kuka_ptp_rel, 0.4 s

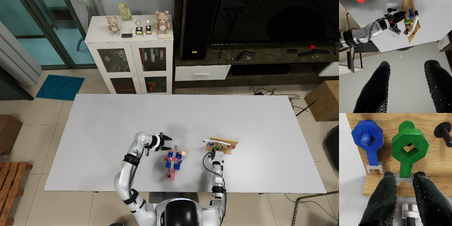R joints -2 -22 -6 11 24 19 -5, 374 -276 46, 93 -17 -34, -18 -98 0, 19. L joints -123 55 -116 25 93 -5 74, 319 35 334, 9 -72 -69, 98 -6 19, 35. Camera 28 42 1169, 49 -1 -87, -1 -100 0

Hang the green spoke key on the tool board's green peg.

R: PTP_REL {A1 -1.84, A2 -0.16, A3 0.02, A4 2.55, A5 -0.22, A6 -0.61, A7 0.46}
R: GRIP(0.0)
L: GRIP(36.0)
